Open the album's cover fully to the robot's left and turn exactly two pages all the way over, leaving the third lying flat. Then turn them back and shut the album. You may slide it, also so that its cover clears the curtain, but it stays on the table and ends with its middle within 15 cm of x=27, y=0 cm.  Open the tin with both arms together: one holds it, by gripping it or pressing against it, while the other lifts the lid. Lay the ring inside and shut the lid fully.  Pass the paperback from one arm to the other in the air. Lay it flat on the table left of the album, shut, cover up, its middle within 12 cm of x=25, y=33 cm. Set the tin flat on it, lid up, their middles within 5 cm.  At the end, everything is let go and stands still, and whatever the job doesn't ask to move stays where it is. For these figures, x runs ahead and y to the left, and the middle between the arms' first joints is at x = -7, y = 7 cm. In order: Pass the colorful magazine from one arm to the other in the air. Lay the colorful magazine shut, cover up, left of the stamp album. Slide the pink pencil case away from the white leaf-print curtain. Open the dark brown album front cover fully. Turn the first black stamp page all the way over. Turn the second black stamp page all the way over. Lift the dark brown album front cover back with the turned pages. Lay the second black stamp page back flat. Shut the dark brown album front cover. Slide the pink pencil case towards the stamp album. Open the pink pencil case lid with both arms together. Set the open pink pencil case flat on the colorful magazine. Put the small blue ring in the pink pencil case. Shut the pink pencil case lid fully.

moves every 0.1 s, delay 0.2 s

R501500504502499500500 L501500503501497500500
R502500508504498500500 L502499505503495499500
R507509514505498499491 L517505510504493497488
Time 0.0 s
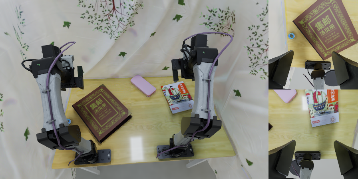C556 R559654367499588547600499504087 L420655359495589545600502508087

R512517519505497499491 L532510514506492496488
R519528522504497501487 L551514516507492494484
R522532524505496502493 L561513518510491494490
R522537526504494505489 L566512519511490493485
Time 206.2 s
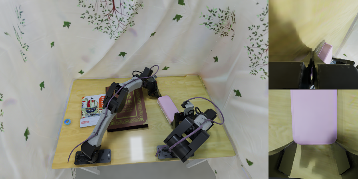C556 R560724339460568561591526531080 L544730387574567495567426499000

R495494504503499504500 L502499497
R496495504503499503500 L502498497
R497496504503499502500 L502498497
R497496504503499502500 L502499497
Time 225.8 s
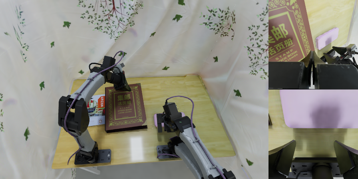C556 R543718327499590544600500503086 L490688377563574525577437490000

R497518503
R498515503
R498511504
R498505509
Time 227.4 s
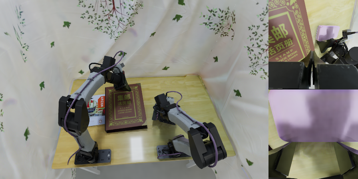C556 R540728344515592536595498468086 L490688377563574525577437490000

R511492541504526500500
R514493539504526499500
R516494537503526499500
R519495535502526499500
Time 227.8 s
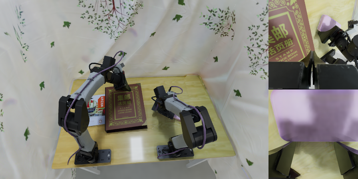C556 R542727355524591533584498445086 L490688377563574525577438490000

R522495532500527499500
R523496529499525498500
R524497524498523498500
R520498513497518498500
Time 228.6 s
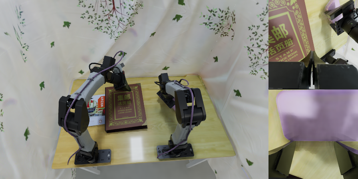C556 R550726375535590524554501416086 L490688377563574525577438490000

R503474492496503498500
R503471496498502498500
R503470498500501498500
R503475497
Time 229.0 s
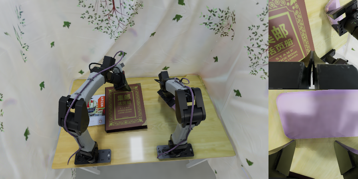C556 R550723374537591520551499414086 L490688377563574525577438490000

R503481495
R503486495
R503488495
R503488496
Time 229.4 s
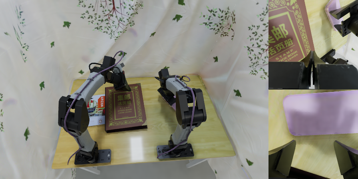C556 R550719375537591521551499414086 L490688377563574525577438490000

R503488497
R503489498
R502492499
R501497499
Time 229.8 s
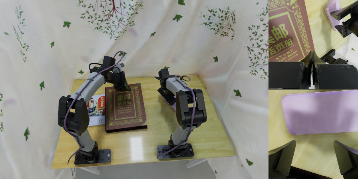C556 R551717374538590520550498414086 L490688377563574525577438490000

hold
hold
hold
hold
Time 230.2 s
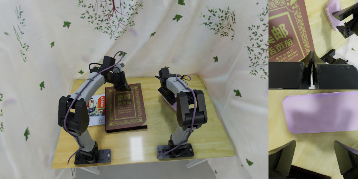C556 R551716374538590520550498414086 L490688377563574525577438490000

R500501500499498502500
R500501499498496503500
R509501501495494506500
R516501503493493509500
R529500507491494513500
R534502507489493515500
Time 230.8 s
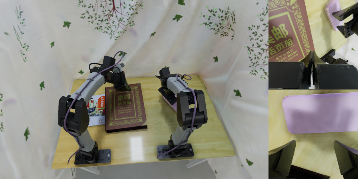C556 R553715374537591520552498414086 L490688377563574525577438490000

R537508508487492516500
R536511508486491517500
R533516509487492518500
R529520510489493518500
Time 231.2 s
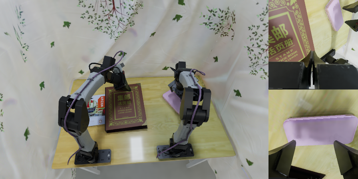C556 R567712379528595515550498414086 L490688377563574525577438490000

R520525507490494516500
R513527504491494514500
R502522500493495511500
R496516497496495509500
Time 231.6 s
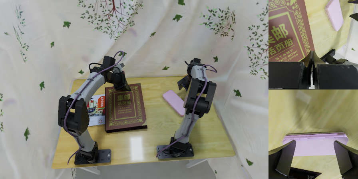C556 R581715383518598507551497414086 L490688377563574525577438490000

R494511496497496507500
R494511496497497507500
R494511496497498507500
R495511497498498507500
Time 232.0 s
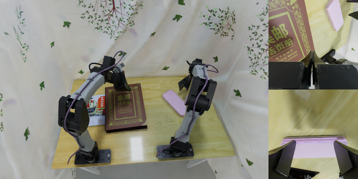C556 R582717384515599505553496416086 L490688377563574525577438490000

R496510497498498505500
R498508498498499504500
R498505498
R499503499
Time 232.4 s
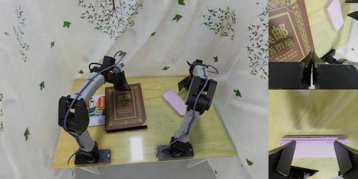C556 R581719383510599504555498416086 L490688377563574525577438490000

hold
hold
hold
R501501501501500499500 L500500501500499500500
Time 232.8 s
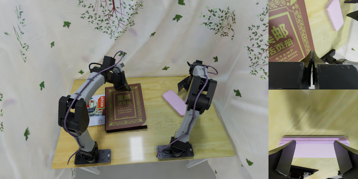C556 R580720383508600504555498417086 L490688377563574525577438490000

R501502503 L500500502
R500508503 L507502505501498500500
R499515504502498499500 L513503507
R499520503 L523506510
R497523502501498499500 L529510512501497499500
R497519502 L533515515500497500500
R497514503 L535522517498497500500
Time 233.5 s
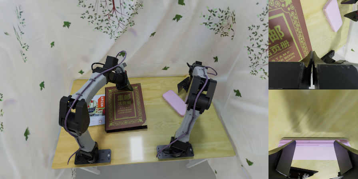C556 R580723383508600504556498417086 L495687377563573527577438488000

R495509500 L535527518497497501500
R491507498502501499500 L535527517497496501500
R484506492501503499500 L535525517498496501500
R479502489502505499500 L536524518498496501500
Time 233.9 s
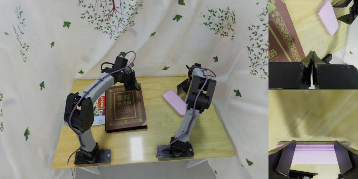C556 R580726382508600503556498417086 L506689379563573527577437488000

R475497484503510499500 L536525518498497501500
R500500500500500500500 L500500500500500500500
R500500500500500500500 L500500500
R504500508 L496499499
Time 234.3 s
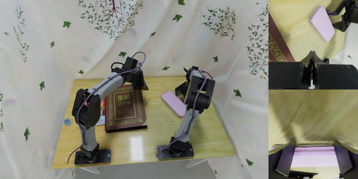C556 R576729378507600499554496416086 L518692381563573527577437488000

R500499503 L498504499
R500499501 L497506499
L497506500
L497506499
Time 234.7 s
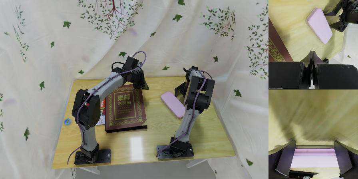C556 R576729378506600499555496416086 L518691381564572528576437487000

R499498501 L497506499
R499495501501502500500 L498506499
R498491501501503501500 L498506499
R499488501502504501500 L498506499
R499484502503504501500 L499506500
R500484503503505500500 L502508501
R501483505504505499500 L505510502498499501500
R499484504504504499500 L509512504
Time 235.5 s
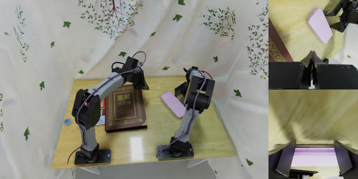C556 R575729378505600498554496416086 L518691381564572528577437487000

R497485503505504499500 L513515506
R492486499505504499500 L515517509498498502500
R488486495505505499500 L518515509
R484488490504506499500 L520513509
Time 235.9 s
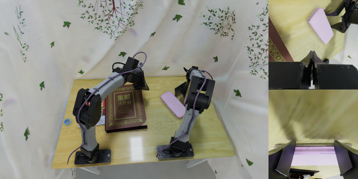C556 R575728378505600498553496415086 L518693381563573526577437488000

R482491489504507499500 L519513510500498501500
R481493489504509499500 L520513512
R482493488505510499500 L520513513500497500500
R484493489505512498500 L520513512
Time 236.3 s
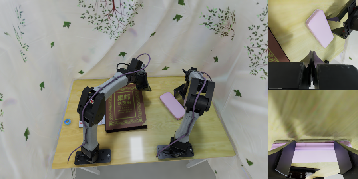C556 R572727374505600497549495413086 L523696382562575525578439489000

R485493490505512498500 L521512512
R487493492505510498500 L519511512
R489495493504509498500 L518509511502498500500
R493495497505507498500 L514506510
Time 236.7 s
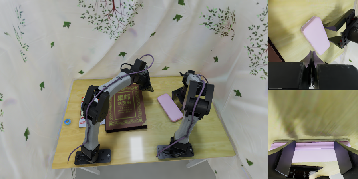C556 R567726369504600497541495409086 L526700383561576524579439491000

R496495501505505498500 L511504510
R498495503505503498500 L508505508
R498494503505502498500 L507505507
R498494503504502498500 L507505507
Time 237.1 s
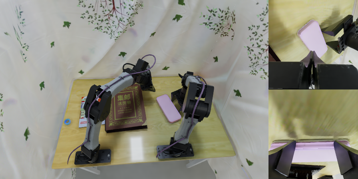C556 R565726367504600496537495407086 L529701383561576524579439491000

R498495503504502498500 L507505507
R498495503504501498500 L506505506
R499498502 L505502504
L503499503
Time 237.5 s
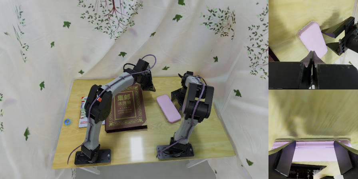C556 R565725367505600499536497407086 L529702384560576525579440492000

L502498502
hold
hold
hold
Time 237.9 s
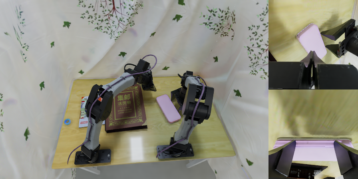C556 R564725368506600501535499406086 L530702385560575526579439491000

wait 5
R502497498498499500500
R502494497498497500500
R505484498502489499500 L500500498499501499500
R508473499506481497500 L501500497
R508466493513467495500 L503504498497503498500
R507464486519457492500 L505508498495504496500
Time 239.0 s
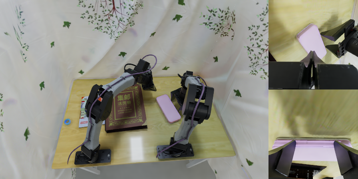C556 R564724367506600502539499408086 L531702385561575527579439491000

R501475472522448491496 L508516500491506495500
R496486467524442491500 L509521501488507493500
R492494466525438492495 L511524503487508492500
R489496469528435492500 L507526502485508492500
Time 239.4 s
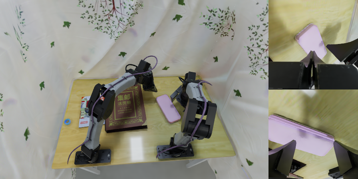C556 R565715359510597522572508431084 L533706386563575521578437492000

R490498473530434491500 L505527503484508493500
R490500475533434490500 L504527502483509493500
R493507482530442490500 L504526501484509493500
R494514486527449491500 L503526499484509494500
